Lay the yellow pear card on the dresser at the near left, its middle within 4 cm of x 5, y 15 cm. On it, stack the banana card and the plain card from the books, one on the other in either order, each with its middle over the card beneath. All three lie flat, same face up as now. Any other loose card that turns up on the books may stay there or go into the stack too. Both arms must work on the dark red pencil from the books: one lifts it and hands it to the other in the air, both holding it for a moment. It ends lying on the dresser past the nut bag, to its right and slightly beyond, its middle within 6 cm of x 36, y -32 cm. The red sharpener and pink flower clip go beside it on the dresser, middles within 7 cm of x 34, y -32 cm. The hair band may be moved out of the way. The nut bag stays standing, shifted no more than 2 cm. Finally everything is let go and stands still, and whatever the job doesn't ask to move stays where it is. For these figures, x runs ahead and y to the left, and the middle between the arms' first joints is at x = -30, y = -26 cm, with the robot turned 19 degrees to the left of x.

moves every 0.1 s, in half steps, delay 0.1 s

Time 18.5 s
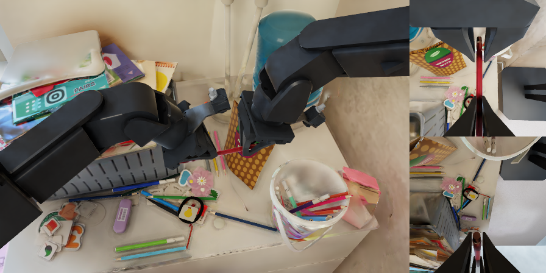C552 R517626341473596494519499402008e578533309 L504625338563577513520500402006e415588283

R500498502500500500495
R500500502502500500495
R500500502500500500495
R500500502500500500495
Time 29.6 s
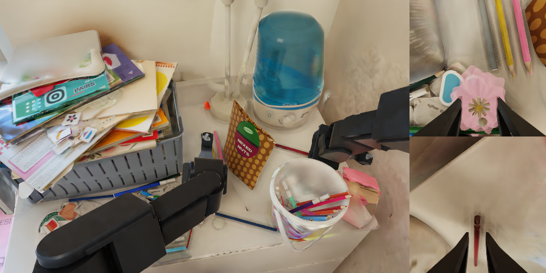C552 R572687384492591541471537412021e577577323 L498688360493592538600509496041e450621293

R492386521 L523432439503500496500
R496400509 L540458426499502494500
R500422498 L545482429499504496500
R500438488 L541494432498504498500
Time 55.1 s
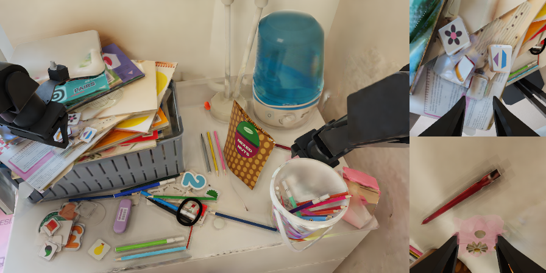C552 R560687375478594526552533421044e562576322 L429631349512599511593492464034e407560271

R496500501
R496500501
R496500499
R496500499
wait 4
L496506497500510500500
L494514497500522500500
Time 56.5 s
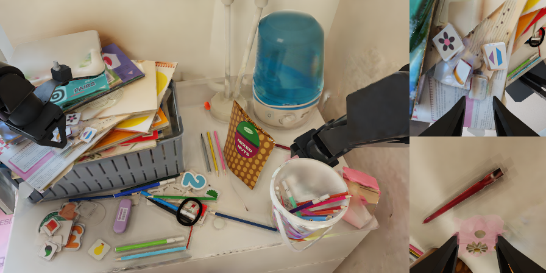C552 R560687375478594526552534422044e562576322 L428631350515598511586492450034e407561271

L498520498
L500522498
Re488502498 L498524498
Re488502498 L498524498
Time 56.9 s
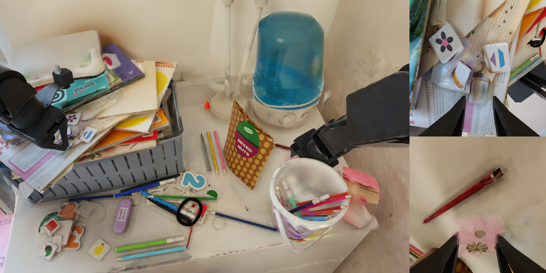C552 R560687376477594526552534422044e561576322 L429634350516598511586492450034e407562272

L496518497
L496512497
R502500500500500500514 L496510497498500502495
R500500500500500500514 L497512495498502502495
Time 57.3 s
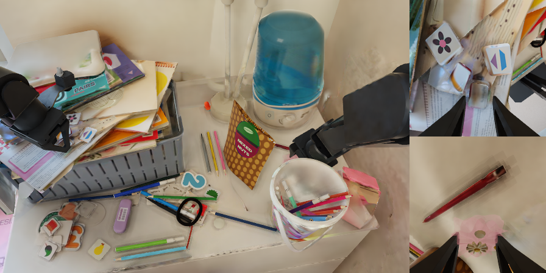C552 R559687375478594526553534422046e560576322 L429635350516598511586492450033e408563272

R502500500500500500509 L496510497500500502490
L496510497500500502490
L501504496500502500490
L501504496498500500490
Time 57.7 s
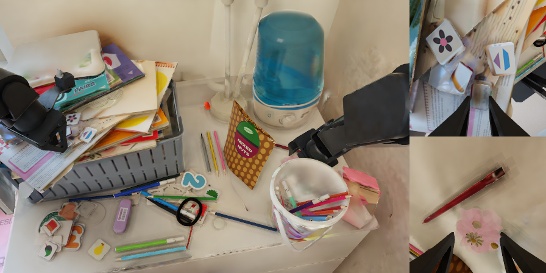C552 R560687375478594526553534422057e560576322 L428636350515598511586492450023e408563273

L498504498498500500495
L500504498500500500495
L500502498500500500495
L500502498498500500505
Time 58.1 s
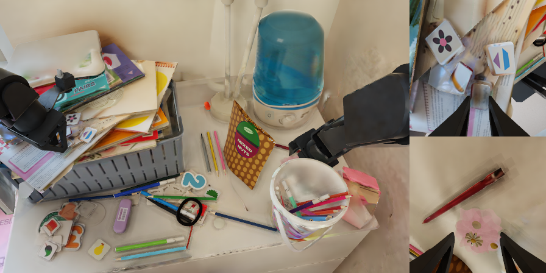C552 R560687375478594526553534422057e560576322 L428636350515598511586492449023e408563273

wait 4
R499474506 L500478498
R498446512 L500454498
R497412518 L518436481
R493382527 L537426462508502499500
R493394519 L550442446508506499500
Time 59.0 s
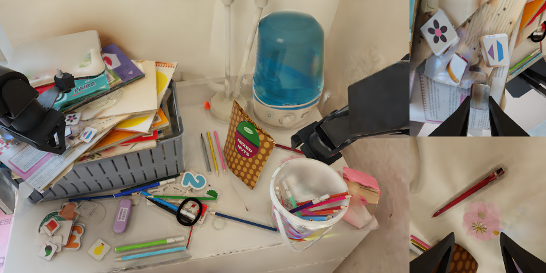C552 R560678376478594525552533421057e560569321 L429632346513599508587492451023e407561271

R495418505 L555472443506506499500
R499432496 L560490439504508501500
R501454496 L536492460504508501500
R499444504 L529502461504506501500
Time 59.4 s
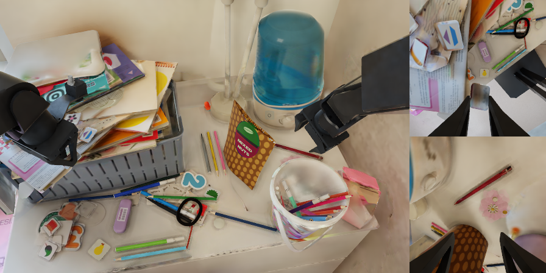C552 R559662378478594526552534421057e560556318 L441629334514599508585492448023e402557262

R498436500 L524510458506502503500
R499420504 L535520439504506503500
R496440509e513456484 L523510459
R499454504e514466488 L516520464502506500500
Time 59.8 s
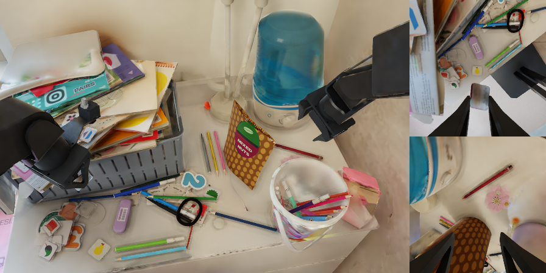C552 R559653378478594525552533422057e561549316 L445633327513599510585494448023e400559260

R492454499 L508536469e482528485
R498444502 L510552453502502502500e480536484
R499450508 L516532466
R499472506 L513520482504506499500
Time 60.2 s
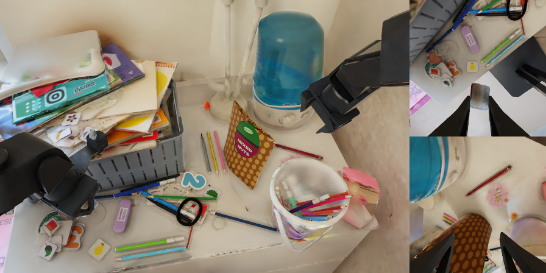C552 R559646378479594525553533422057e561545314 L446643319511599509585496448023e397563258

R500490498 L503534492508502499500
R500492498 L497554481506502501500
R500492498 L496542477
R500492500 L490540488e493532495
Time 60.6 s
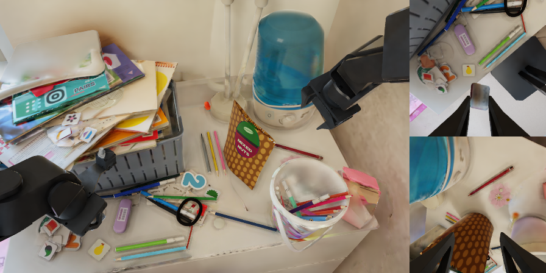C552 R559645379479594526553533422057e561543314 L448651317511599512584497445023e397568259

R498490500 L485548505e494540499
R498490502 L483564505
R498494502 L481530513
L478526522506498503500
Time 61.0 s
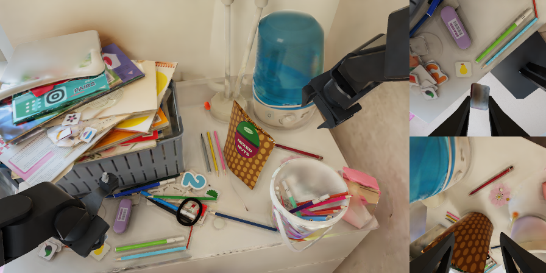C552 R559644379478594526553533422057e562543313 L446664313511599510583496445023e396575259

L477542528508500503500
L473558526
L482544511e503532507
L481530515e502528502
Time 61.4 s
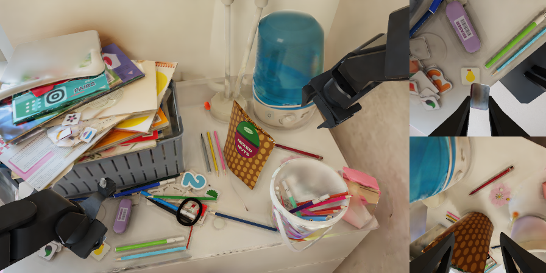C552 R559644379478594526553534422057e562543313 L442673316510599512583498444023e397580261

L490522525506498499500
L485518530508498501500
L493512527
L494508521
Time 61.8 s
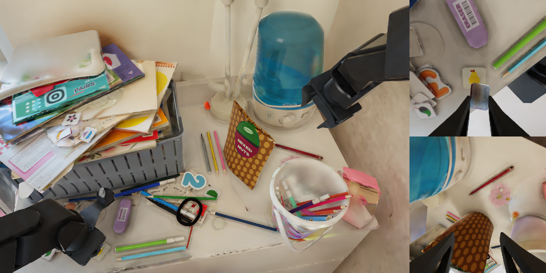C552 R559644379478594526553534422057e562543313 L440681316509599511583499445023e398585262

L495506519
L497504518
L499504516
L497504518
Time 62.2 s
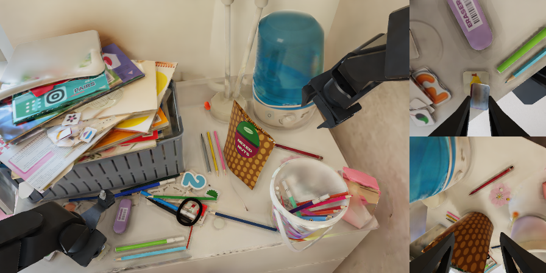C552 R559644379478594526553534422057e562543313 L440684317509599512583499445023e399587264

L497504518
L497502518
L499496516
L497492516e498504498
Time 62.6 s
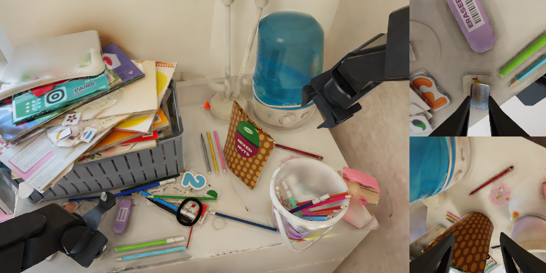C552 R559644379478594526553534422057e562543313 L440686317510599512583499445023e399588264

L499490516
L499488516
L496482522506498499500
L496482524506498499500
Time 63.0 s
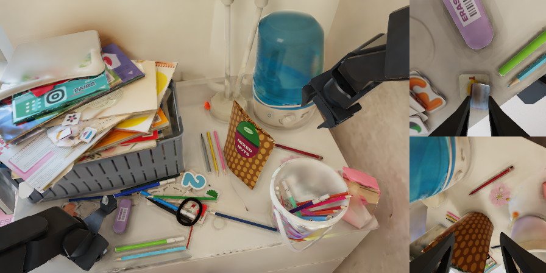C552 R559644379478594526553534422057e562543313 L440688316509599511583499444023e399589264

L497488516
L498492510
L499494506
L499494506
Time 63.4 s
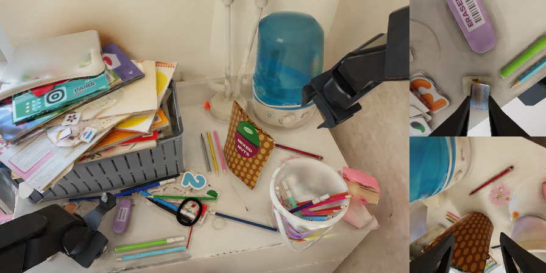C552 R559644379478594526553534422057e562543313 L440687318509599512583499445023e399589264

L499496504
L499496504
hold
hold
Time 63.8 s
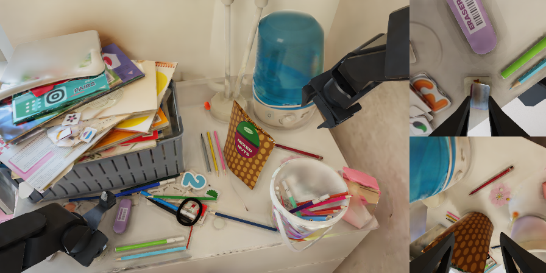C552 R559644379478594526553534422057e562543313 L439686318509599513583499445023e399589264

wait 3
L501506504
L501512508
L501518506
L506520501
L507514497
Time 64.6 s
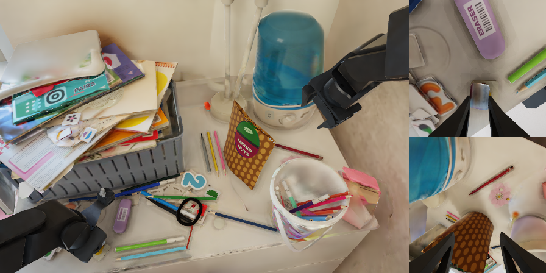C552 R559644379478594526553534422057e562543313 L438687321509599514584500445023e400589265

L505514493
L505510493498502500514
L505510493498502500511
L505510493498502500507
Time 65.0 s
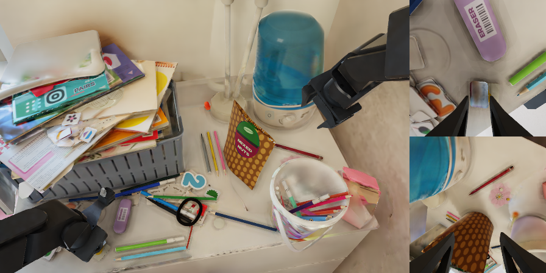C552 R559644379478594526553534422057e562543313 L439687321509599514584500445030e400590265

L505510493
L505508495
L501504496
L502476498
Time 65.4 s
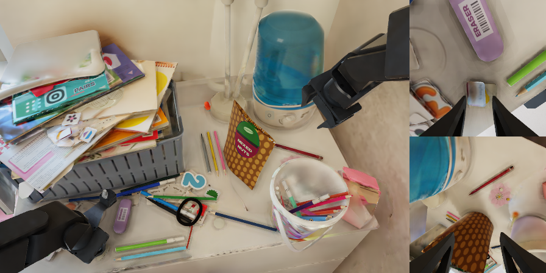C552 R559644379478594526553534422057e562543313 L439688320509599514583500445033e400590265

L505450497
L528432505500508498506
L542422518503514496506
L556444526501526494515
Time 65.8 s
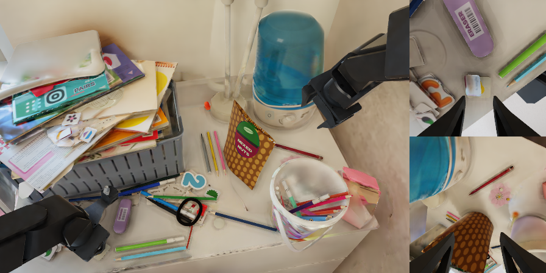C552 R559644379478594526553534422057e562543313 L441681320508599511581500442036e400587266

L566468528499538494513
L563480536499538496519
L548480541500534498513
L543482542500532500519
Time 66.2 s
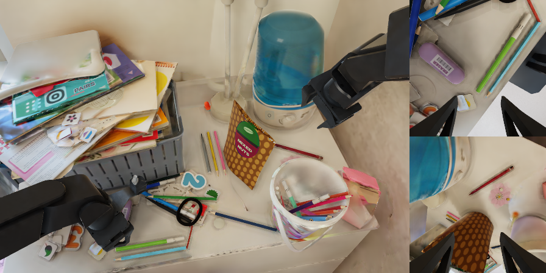C552 R559644379478594526553534422057e562543313 L455676324516599506562494422058e405584273

L548486541500534500513
L553488542500534500513
L555492544500530500507
L534494537502520500500
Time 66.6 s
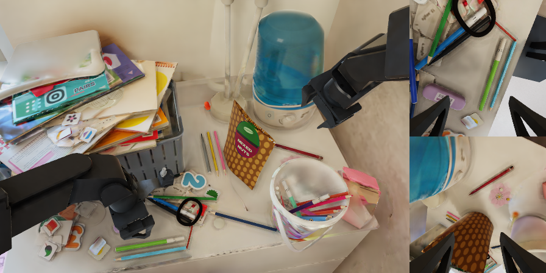C552 R559644379478594526553534422057e562543313 L467674330519598499539491409077e415584282

L534496535502516500500
L542500536500522500500
L554500540500522500500
L556504536500520500500
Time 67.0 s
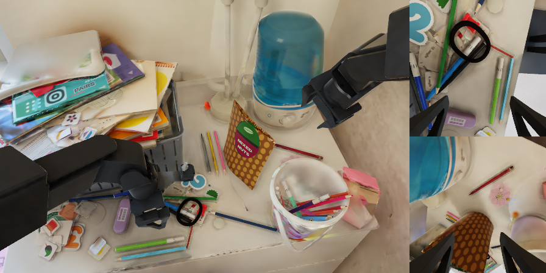C552 R559644379478594526553534422057e562543313 L476674336520598495523490403078e425584290

L541506532502518500500
L531506532502514500500
L529506521500512500500
L516506515
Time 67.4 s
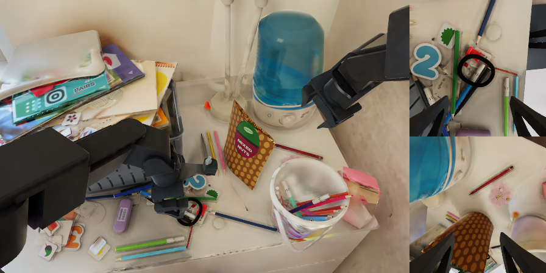C552 R559644379478594526553534422057e562543313 L486674341519598493509491401078e436585297

L506512509500502500500
L501518506
L506520503
L506516501498502500500
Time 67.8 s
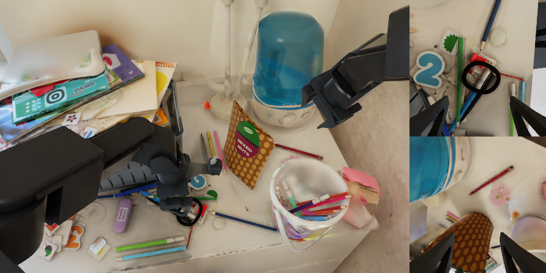C552 R559644379478594526553534422057e562543313 L488677343519598493507491401078e441587299

L506514503
L503514507
L502514502
L500510500
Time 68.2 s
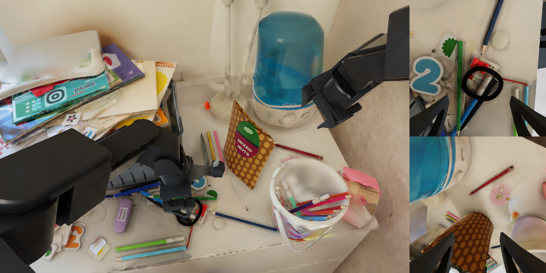C552 R559644379478594526553534422057e562543313 L489680344519598492506491401078e443589300

L500506500
hold
hold
hold
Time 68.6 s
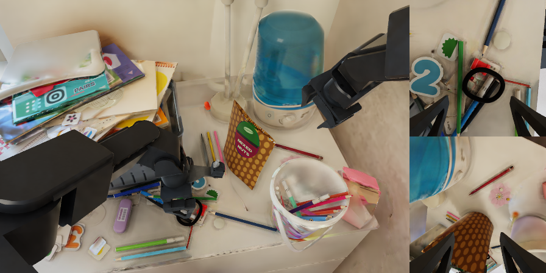C552 R559644379478594526553534422057e562543313 L489681344519598492506491401078e443590299

hold
L499502496502490500500
L499502496504480501500
L504502480501474494500
L499502482503468494500
L502500478503466494500
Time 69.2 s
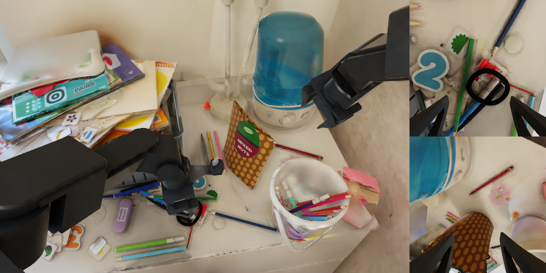C552 R559644379478594526553534422057e562543313 L488682345518598500523495403078e439591298

L508498477501468492500
L510498475501470492496
L508498479503468494500
L506498479503468494500
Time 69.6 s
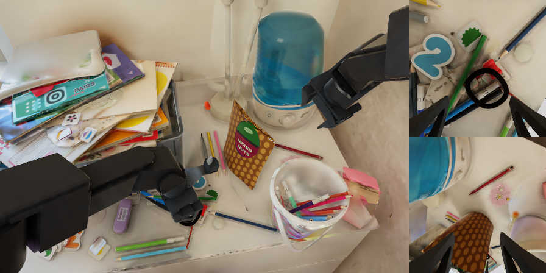C552 R559644379478594526553534422057e562543313 L488683344519598509548499412076e432593294

L508498479503468494500
L508498479501472494500
L508496479501476494500
L504496487501486496500
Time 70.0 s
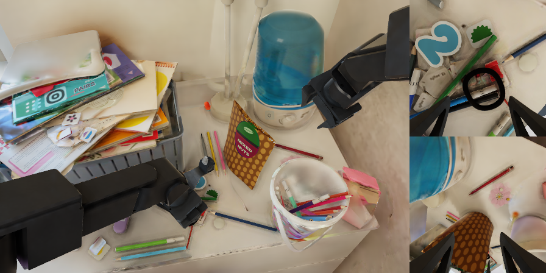C552 R559644379478594526553534422057e562543313 L488683342516597517567502426075e428596292

L504494489
L499494494
L499494496
L498494498
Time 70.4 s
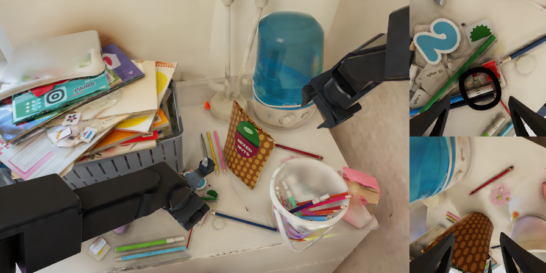C552 R559644379478594526553534422057e562543313 L489683341517597518569502428075e428597291

L496494497
L496496499
hold
hold
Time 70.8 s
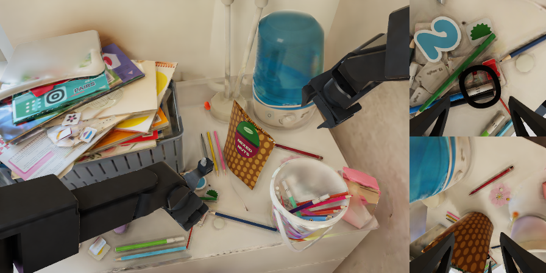C552 R559644379478594526553534422057e562543313 L488683340517597518570501428075e427597291

hold
L504506503500500498495
L508514503500500498495
L506516503
L504520503
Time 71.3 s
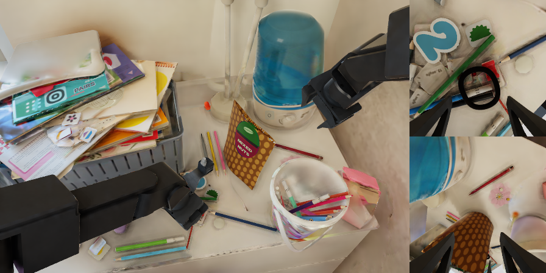C552 R559644379478594526553534422057e562543313 L489684340518597518570500428070e427597291

L509518506
L508516503
L506518503
L504520503
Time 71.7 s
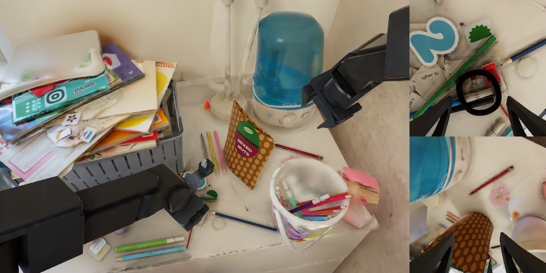C552 R559644379478594526553534422057e562543313 L489686341519597518570499429070e428599291

L504518503
L504514499
L502510500
L502508500500502502495
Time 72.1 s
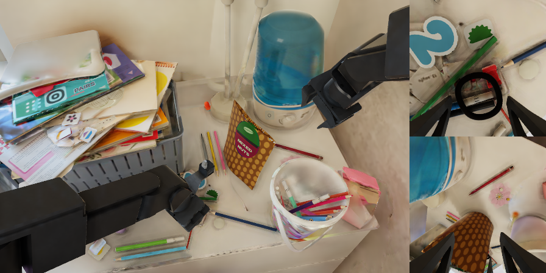C552 R559644379478594526553534422057e562543313 L490687341519597517570499429070e429600291

L502508500500502502495
L502508500500502502490
L502508498500502502490
L500506500500500502490
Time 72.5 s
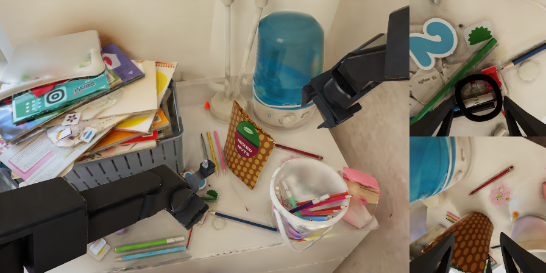C552 R559644379478594526553534422057e562543313 L490687341519597517570499429059e429600291

L500504500500500502490
L500502500500500502490
L500502500500500500495
L498502500500500500495
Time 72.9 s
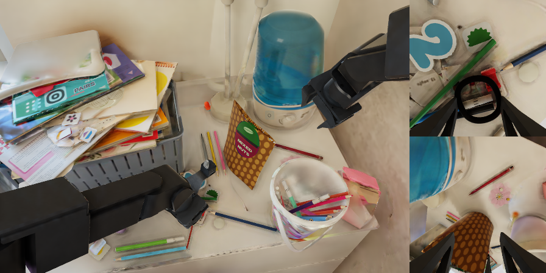C552 R559644379478594526553534422057e562543313 L491688342519597517570499429053e430600292

L498502500500500502495
L498502500500500502505
hold
hold
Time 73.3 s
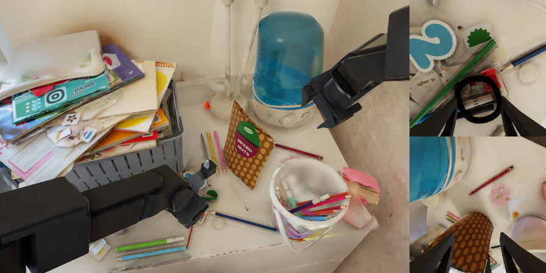C552 R559644379478594526553534422057e562543313 L491688342519597517570499428053e430600292

hold
L498476498
L496452497
L472442487500496498500
L441434488503488496500
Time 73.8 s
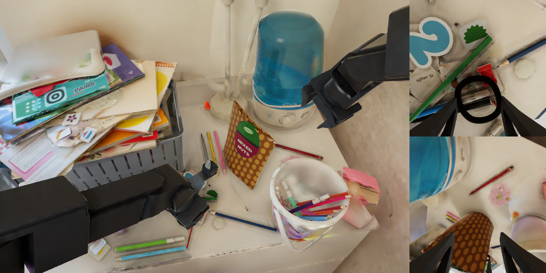C552 R559644379478594526553534422057e562543313 L490685340517597516570500428053e428599291

L420460482501480496500
L431484480501480496500
L449490481501482494500
L470488487501488494500
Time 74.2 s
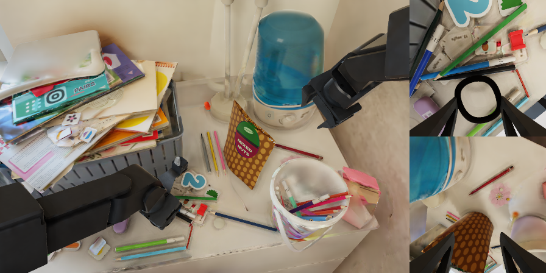C552 R559644379478594526553534422057e562543313 L473680337513597520579502439053e417594284

L479502490501492494500
L489512494501494494500
L485516491499492496500
L480512496500492498500
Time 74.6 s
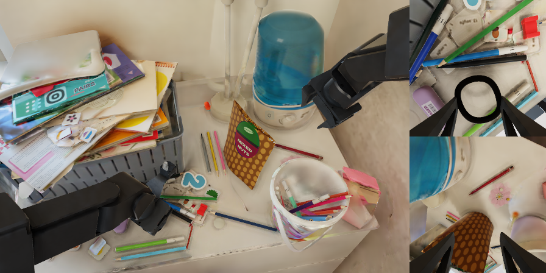C552 R559644379478594526553534422057e562543313 L470683334514597520581500442053e414595281

L484504501500494498500
L489504504
L493506505
L496510501
